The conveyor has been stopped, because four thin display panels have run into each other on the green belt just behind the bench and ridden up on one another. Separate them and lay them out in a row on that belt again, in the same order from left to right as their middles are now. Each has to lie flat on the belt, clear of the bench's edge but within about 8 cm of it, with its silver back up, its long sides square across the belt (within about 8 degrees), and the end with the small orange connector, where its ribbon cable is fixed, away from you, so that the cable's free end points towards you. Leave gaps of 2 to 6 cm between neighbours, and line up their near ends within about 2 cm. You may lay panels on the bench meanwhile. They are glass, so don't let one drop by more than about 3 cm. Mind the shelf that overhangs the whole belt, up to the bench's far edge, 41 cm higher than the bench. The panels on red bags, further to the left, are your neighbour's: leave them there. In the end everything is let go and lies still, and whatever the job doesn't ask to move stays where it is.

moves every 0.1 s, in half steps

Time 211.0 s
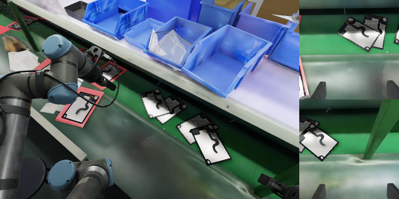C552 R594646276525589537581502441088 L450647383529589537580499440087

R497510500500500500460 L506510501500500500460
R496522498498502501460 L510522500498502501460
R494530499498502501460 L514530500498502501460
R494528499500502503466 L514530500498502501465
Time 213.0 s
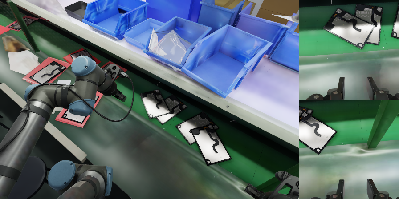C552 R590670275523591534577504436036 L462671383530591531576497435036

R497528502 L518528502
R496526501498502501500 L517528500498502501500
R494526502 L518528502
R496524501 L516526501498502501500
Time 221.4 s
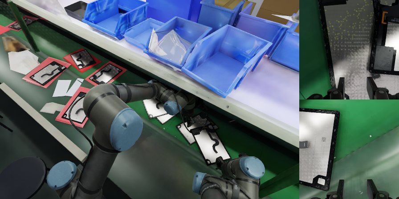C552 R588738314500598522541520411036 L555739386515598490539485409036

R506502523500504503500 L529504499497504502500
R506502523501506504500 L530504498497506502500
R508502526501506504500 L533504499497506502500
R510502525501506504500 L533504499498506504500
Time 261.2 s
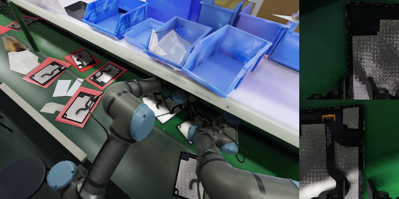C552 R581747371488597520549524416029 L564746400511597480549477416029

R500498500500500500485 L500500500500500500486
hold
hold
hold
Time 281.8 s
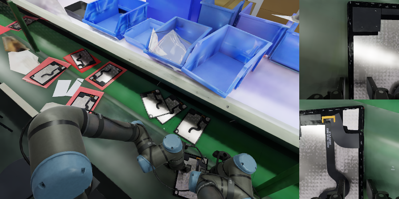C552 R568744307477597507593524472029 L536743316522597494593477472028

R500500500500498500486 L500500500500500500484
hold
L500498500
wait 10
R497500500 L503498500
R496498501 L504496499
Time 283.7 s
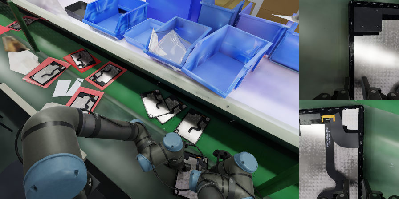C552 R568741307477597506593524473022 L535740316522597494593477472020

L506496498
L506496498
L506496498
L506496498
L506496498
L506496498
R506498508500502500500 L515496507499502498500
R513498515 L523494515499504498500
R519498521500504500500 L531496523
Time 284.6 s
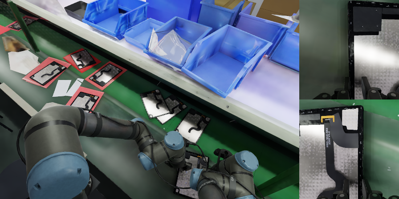C552 R570741309478597507593523472022 L537739317522597493593477471020

R520498518500504500500 L529496521500504497500
R520498518498506501500 L529496521500504497500
R520498518 L529496521499506498500
R518498519501504502500 L531496523
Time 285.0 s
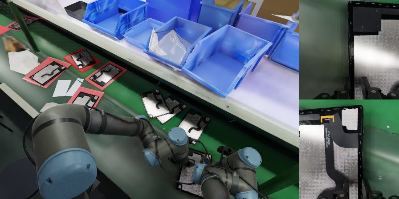C552 R574740312478597506592523469022 L542739322522597493592477469020

R513498515 L524498517499504498500
R514500517501504502500 L524498517499504498500
R515500518 L527498518
R518500519498506501500 L529498521500504500500
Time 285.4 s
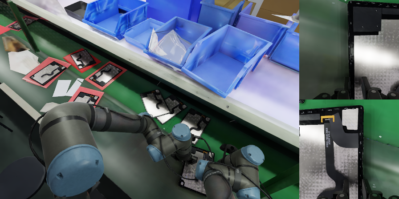C552 R577740314478597507592523467022 L545739325522597492592477467020

R518498519 L529498521502504499500
R518498519501506502500 L529498521502506499500
R519498521 L529498521
R518500519501504502500 L529498521499506498500
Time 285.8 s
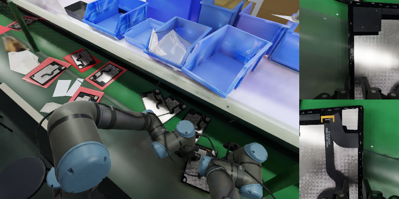C552 R581740318478597508590523464022 L550739329521597492591477464020

R514500517 L524498517
R513500515500504500500 L524500517
R514500517 L526500516499504498500
R518500519500504500500 L529498521
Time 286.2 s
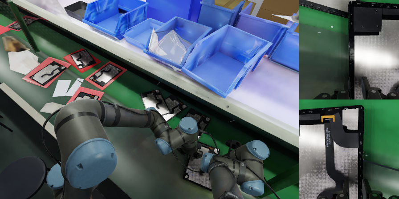C552 R585740321479597509590523463022 L553739333521597491590477462020

R519500521501504502500 L530498518499506498500
R518498519 L531498520
R518498519501506502500 L529500521499506498500
R518498519 L528498519
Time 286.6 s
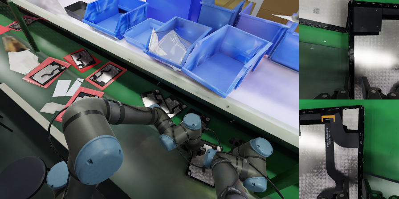C552 R588740324479597509589523461022 L557739337521597491589477460020

R513500515 L523498515
R514500517498502501500 L525500514500504500500
R514500517498504501500 L524500517
R519500521 L529500521500506500500
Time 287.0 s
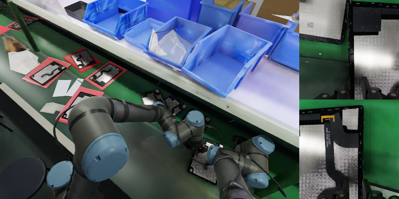C552 R592740327479597509588523458022 L561739341520597490588477458020

R518500519501504502500 L528498519
R518500519501504502500 L529500521499504498500
R518500519501506502500 L528500519499504498500
R518500519 L528500519
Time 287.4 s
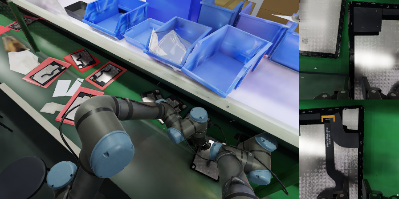C552 R596740330479597510587523456022 L565739344521597490587477456020

R514500517 L524500513499504498500
R514498517500504500500 L523500515499504498500
R514498517 L526500516
R518500519500506500500 L528500519500506500500
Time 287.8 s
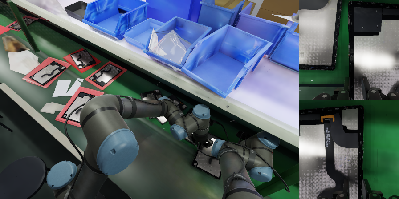C552 R599740333479597511586523454022 L570739348520597489586477454020

R518500519 L530500518
R519500521501504502500 L528500519500506500500
R519500521 L528500519
R517500520501504502500 L528500519499506498500
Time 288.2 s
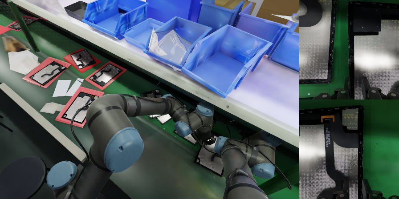C552 R603740336479597511585523452022 L573739352520597489585477452020

R513500515 L523500515
R513500515500504500500 L525500514
R515500518500504500500 L525500514499504498500
R519500521 L530502518
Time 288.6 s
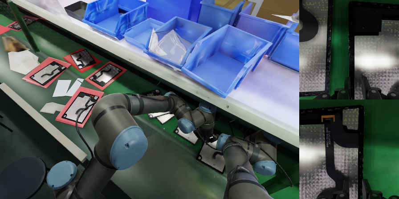C552 R607740339480597512583523450022 L578739356520597488583477450020

R519500521500504503500 L529500516499506498500
R518500519500504503500 L529502516
R517500520501506502500 L527500518500506500500
R517500520 L527502518
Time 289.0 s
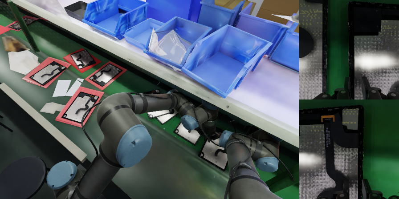C552 R610740342480597512582524448022 L582739360520597488582477448020

R514498517 L524500513
R515498518500502500500 L524502513499504498500
R515500518500504500500 L525502514
R519500521 L527502518499506498500
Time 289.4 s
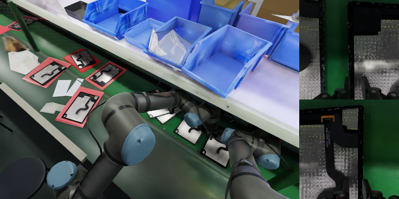C552 R614740345480597513581523446022 L585739363519597488581477446020

R517500517501504502500 L528500515
R516500516 L525502514498504501500
R513500515500504500500 L524502513498504501500
R512500516 L521502512
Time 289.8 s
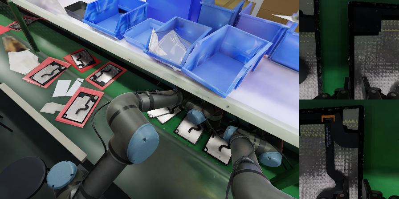C552 R618740348481597513580523444022 L590739367519597487580477444020

R510500515500504500500 L519502509
R509500513 L517502507499502498500
R507500510 L516502506
R503504508 L511506502
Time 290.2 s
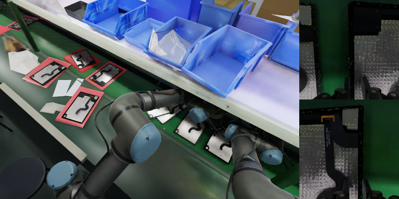C552 R620740350481597513579523443022 L592739369519597487579477443020

R498510504 L506512498
R497512502 L504514495
R497510502 L504514495
R497510502 L503514493
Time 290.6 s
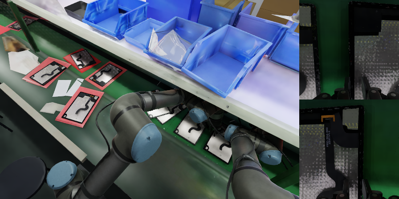C552 R620742350481597513579523443022 L592740370519597487579477443020

R497510502 L503514493
R497510502 L503512493
R496508501 L504512495
R496506501 L504510495
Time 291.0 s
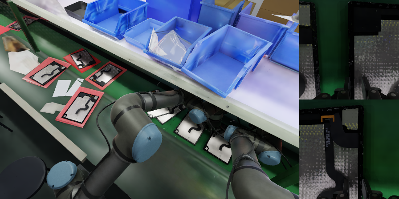C552 R620744351481597513579523443022 L592742370519597487579477443020

R496506501 L504510495
R497506502 L504508495
R497508502 L503510493
R497508502 L503510493
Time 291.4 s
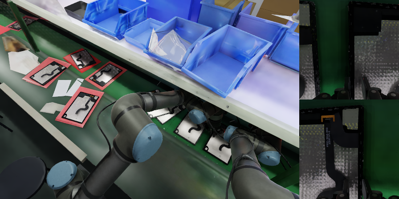C552 R620745351481597513579523443022 L592743370519597487579477443020

R496506501 L503508493
R496504501 L504506495
R496504501 L504508495
R497504502 L504508495
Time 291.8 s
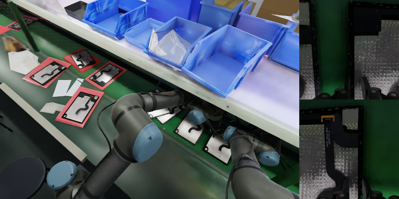C552 R620745350481597513579523443022 L592744370519597487579477443020

R497506502 L504508495
R497506502 L504508495
R496506501 L504508495
R496504501 L504506495
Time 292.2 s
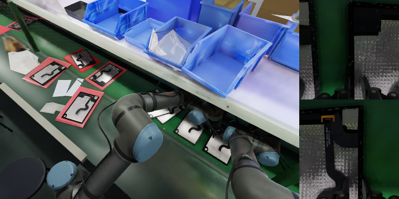C552 R620746351481597513579523443022 L592745370519597487579477443020

R496502501 L504504495
L504504495
L504504495
L504504495
L503504493
L503504493
L503502493
L504502495
L504502495
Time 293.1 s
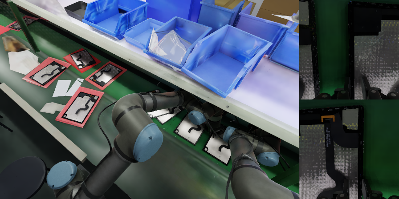C552 R620746350481597513579523443022 L592745370519597487579477443020

R497500502501502502515 L504500495500502500516
R497500502501502502515 L504500495500502500516
R498500501500500500514 L504500495500502500516
L500502497
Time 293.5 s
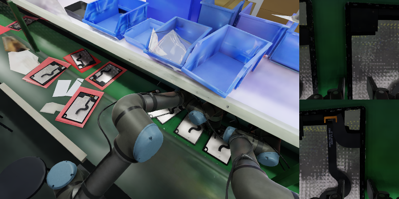C552 R619746351480597514579524443037 L593745369519597487578477443036

R502486496 L500488497
R502472499 L499474498
R502472499 L499476498
R503486500 L500484500
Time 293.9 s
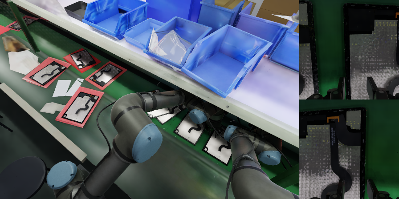C552 R619743351480597513579524443037 L592742369519597486578477443036

R502496499 L501496502
hold
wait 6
R502492499 L498496501
R503486498 L497494502
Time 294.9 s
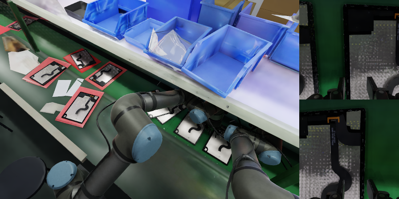C552 R619742350481597514579523443037 L592741369519597486578477442036

R495488503498502501500 L487494509
R485492510500504500500 L478498518500502500500
R475496517500506500500 L473500521500504500500
R473498517 L475500523500506500500
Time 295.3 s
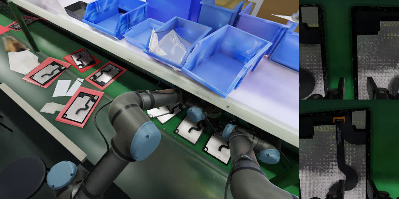C552 R617741352481597514578523441037 L589740372519597486577477441036

R473498517500504500500 L473500521
R473500517500504500500 L473500521500504500500
R473498517500506500500 L473500521500504500500
R478500513 L478498518
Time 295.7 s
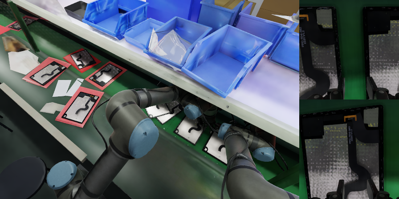C552 R613741355481597514576523440037 L585740375518597486576477439036

R478500513500504500500 L478500518500504500500
R478500513 L475500517
R474500516500504500500 L473502521498504501500
R473500514500504500500 L473500521498504501500
